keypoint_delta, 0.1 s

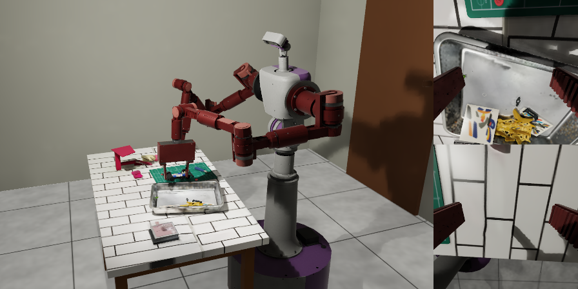R -205 749 2132, -16 98 -6, -35 0 94, 92. L -184 762 1684, -5 100 0, 94 4 34, 91. Camera 847, 0 34 94, 100 0 0

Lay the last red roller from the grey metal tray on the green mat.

done
